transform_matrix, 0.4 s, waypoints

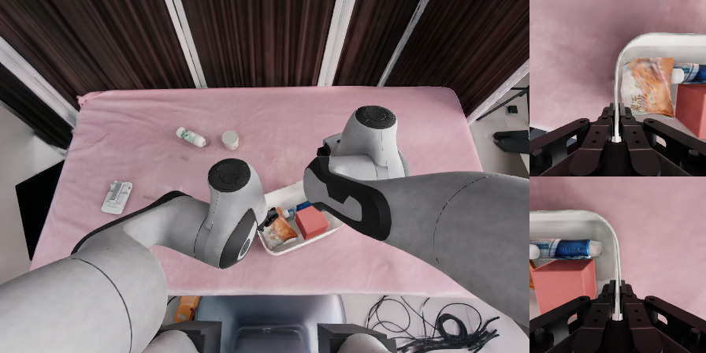R 410 -193 123, -12 2 -99, 37 -93 -6, 5. L 320 24 127, -5 -8 -100, 39 -92 6, 4. Camera 154 -23 866, 40 4 -92, 1 -100 -3
right matrix: 0.921 0.371 -0.118 0.410 0.375 -0.927 0.016 -0.193 -0.103 -0.059 -0.993 0.123; gripper: 0.005
left matrix: 0.918 0.392 -0.049 0.320 0.388 -0.918 -0.082 0.024 -0.077 0.057 -0.995 0.127; gripper: 0.004

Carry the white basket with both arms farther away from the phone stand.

right matrix: 0.910 0.394 -0.126 0.412 0.400 -0.916 0.021 -0.198 -0.107 -0.070 -0.992 0.107; gripper: 0.000
left matrix: 0.911 0.409 -0.064 0.315 0.401 -0.910 -0.101 0.019 -0.099 0.066 -0.993 0.107; gripper: 0.000
